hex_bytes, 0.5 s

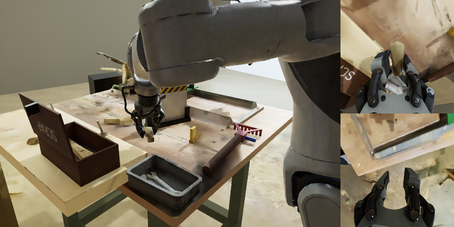R 383 229 1267, -36 91 -21, -50 0 87, 33. L -68 346 720, -5 97 23, 98 0 21, 26. Camera 427, 0 37 93, 100 0 0

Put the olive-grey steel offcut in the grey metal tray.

800800800800800800B7146D86775E8767F0618FFF
